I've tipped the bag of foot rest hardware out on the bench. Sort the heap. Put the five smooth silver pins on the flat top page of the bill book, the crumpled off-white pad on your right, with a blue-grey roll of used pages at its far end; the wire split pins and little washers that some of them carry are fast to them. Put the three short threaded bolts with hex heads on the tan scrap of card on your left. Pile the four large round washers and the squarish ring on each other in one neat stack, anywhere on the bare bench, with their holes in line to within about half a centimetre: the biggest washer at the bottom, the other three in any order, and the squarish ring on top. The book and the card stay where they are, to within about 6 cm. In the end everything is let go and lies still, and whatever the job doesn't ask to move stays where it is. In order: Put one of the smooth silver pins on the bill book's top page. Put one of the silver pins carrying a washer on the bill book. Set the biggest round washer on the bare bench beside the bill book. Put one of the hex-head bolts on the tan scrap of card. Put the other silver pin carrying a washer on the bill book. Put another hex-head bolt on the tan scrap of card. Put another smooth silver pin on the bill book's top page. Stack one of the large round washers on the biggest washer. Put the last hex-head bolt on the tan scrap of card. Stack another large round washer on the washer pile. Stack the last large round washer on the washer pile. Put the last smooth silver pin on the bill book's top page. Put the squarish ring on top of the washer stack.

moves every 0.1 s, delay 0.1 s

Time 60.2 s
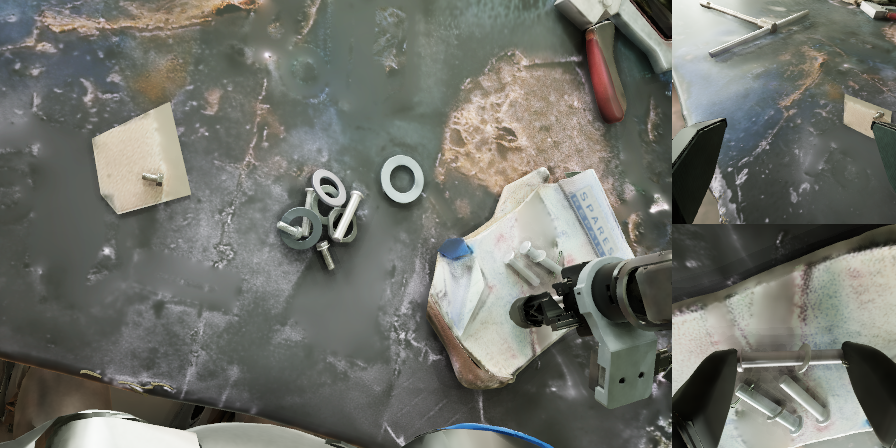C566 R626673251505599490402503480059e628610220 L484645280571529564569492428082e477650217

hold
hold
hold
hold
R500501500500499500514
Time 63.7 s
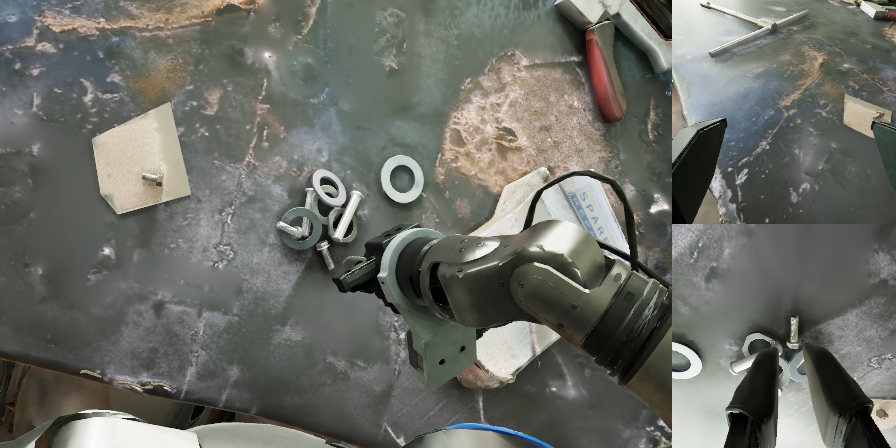C566 R575669261495599511411500453015e605596234 L484645280571529564569492428082e477650217

R496502501
R498501500
hold
hold
hold
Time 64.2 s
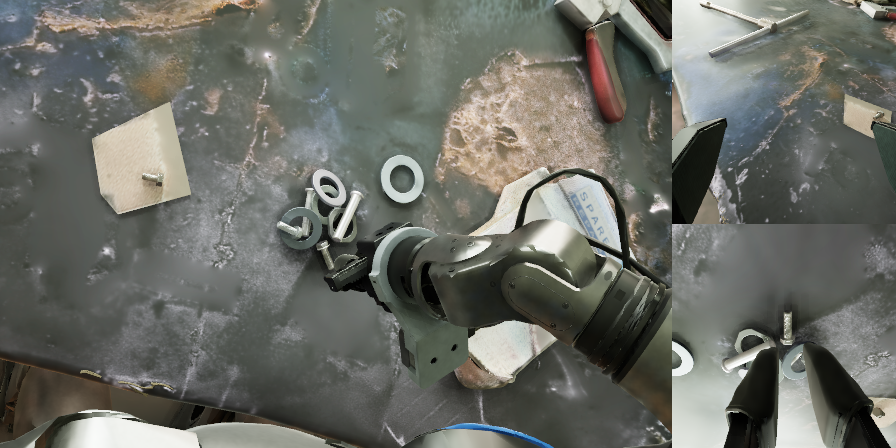C566 R574669261495599511412501453015e605597235 L484645280571529564569492428082e477650217

R500513501
R499525503500503501500
R500528503
R501523504
R501512504
R501505503
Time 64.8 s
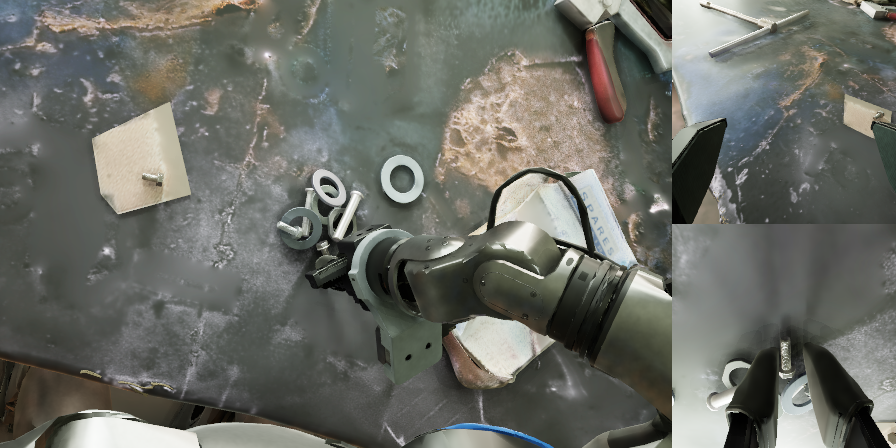C566 R573678261493599510410498456015e605601239 L484645280571529564569492428082e477650217

R502500502
R502499501
R502499501501499499485
R502500501501499499485
R502500501
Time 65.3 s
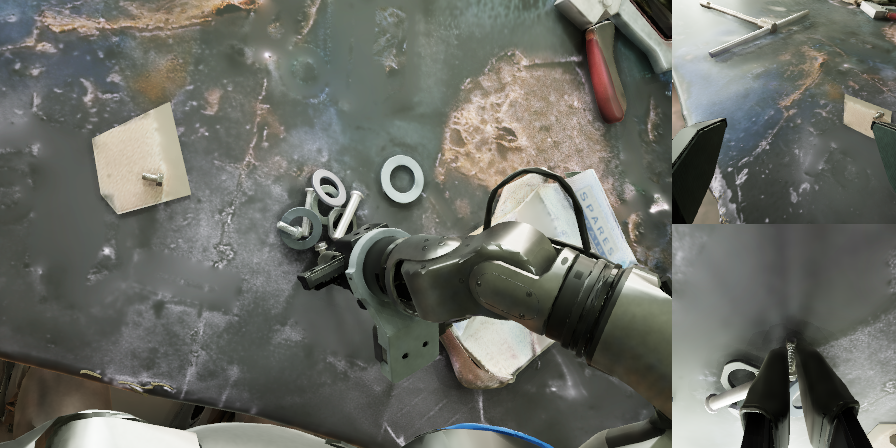C566 R573678262493599511410499456005e605601239 L484645280571529564569492428082e477650217

R502500500
R502500500
R502493500
R502487501
R501477500
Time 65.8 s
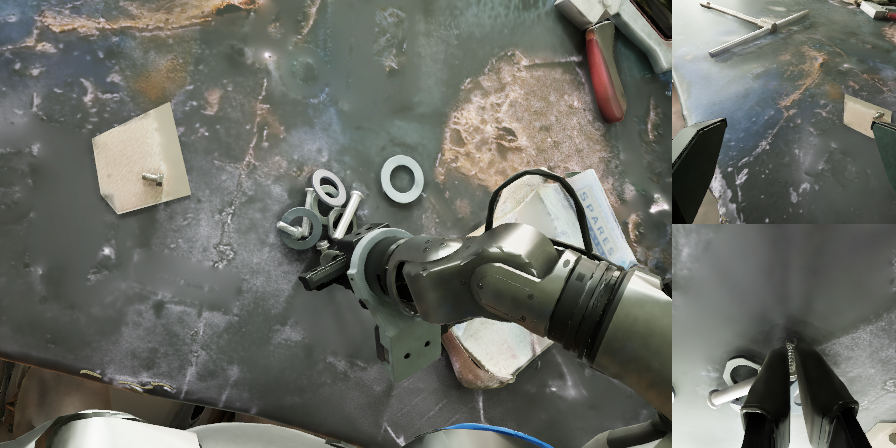C566 R574676262495599513411501454005e605600238 L484645280571529564569492428082e477650217

R499472499
R498479498
R498491497
R498498498
R498499500
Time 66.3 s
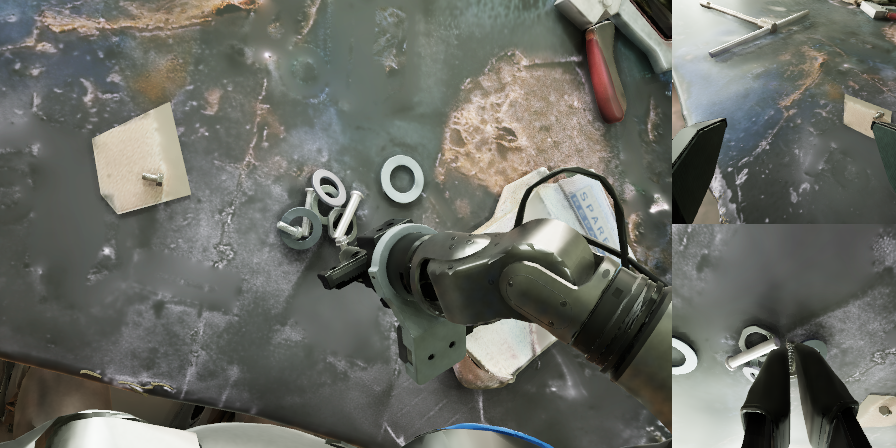C566 R575669262496599512411502455005e605596235 L484645280571529564569492428082e477650217

R498499500
R498499500
R498499499
hold
hold
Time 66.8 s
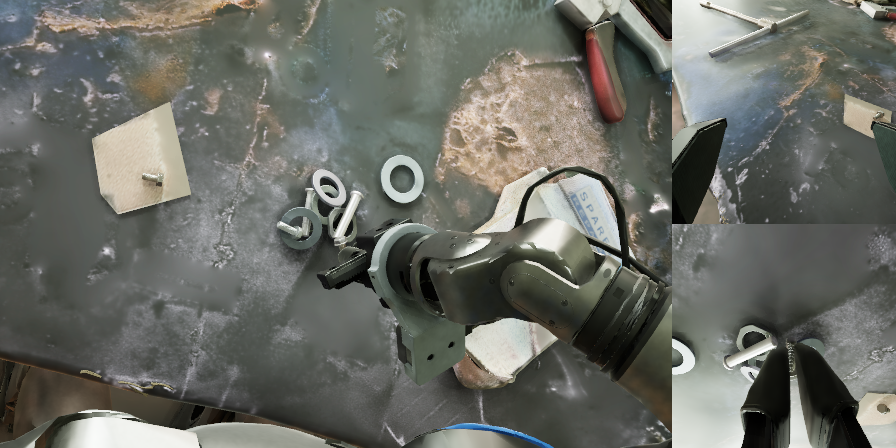C566 R574669262495599512411500455005e604596235 L484645280571529564569492428082e477650217

hold
hold
R486500506500504500496
R472500511501507500496
R473500511502507501496
R471498513502509502496
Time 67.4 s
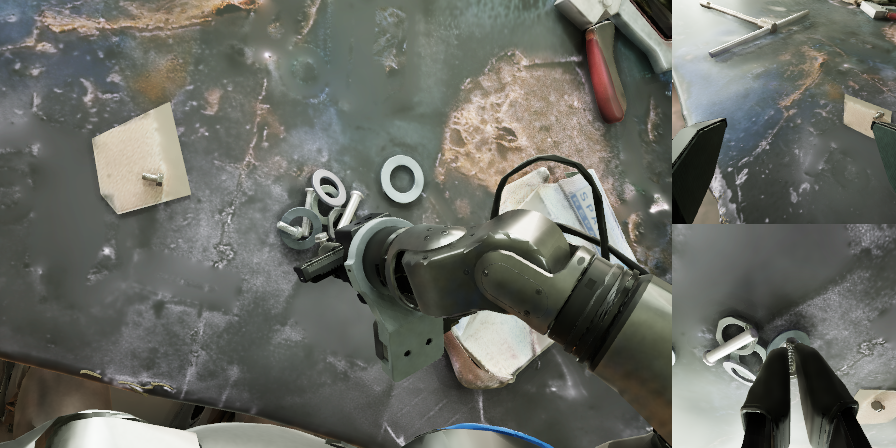C566 R567670264495599512409501459004e598596237 L484645280571529564569492428082e477650217

R468498514502510501496
R461499516502510501496
R461498518503512502496
R460498518503512502496
R460498518503512502496
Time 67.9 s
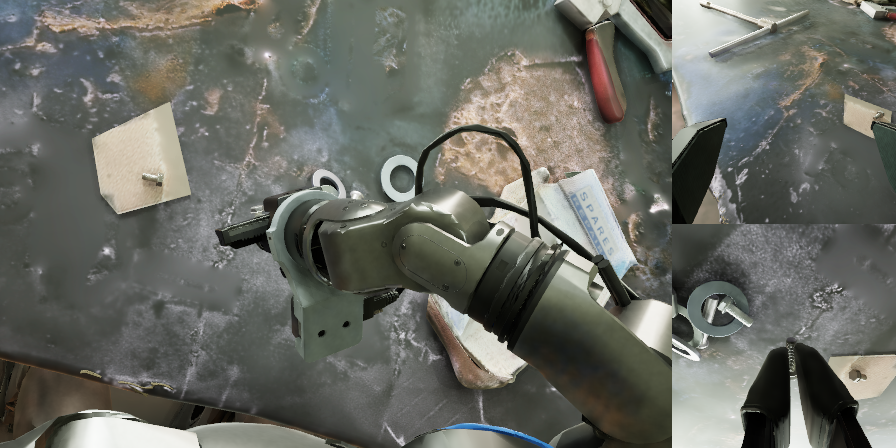C566 R552670269497599514404501471004e584598241 L484645280571529564569492428082e477650217

R460497518503512502496
R461498518503512502496
R465498517502511502496
R475497514502508502496
R483502511502507502496
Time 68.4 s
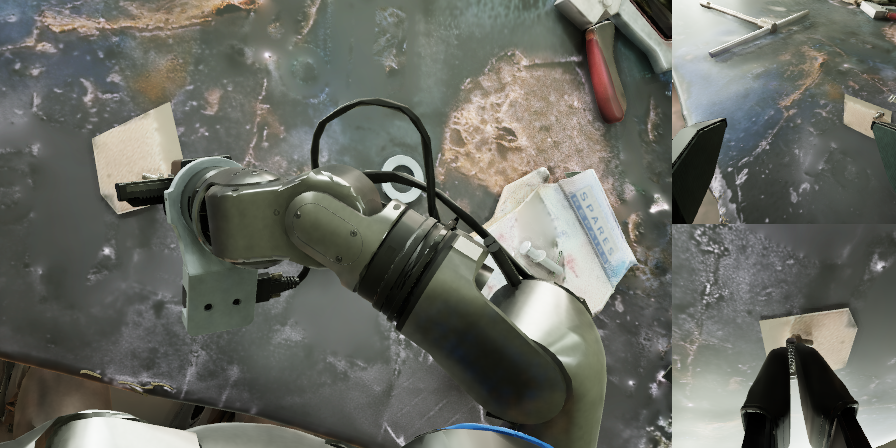C566 R536670274498598518401500485004e572605243 L484645280571529564569492428082e477650217

R488508508502506500496
R490512507501506500496
R492510508501505500496e494515505
R495507508502504500496
R495505506502503500496
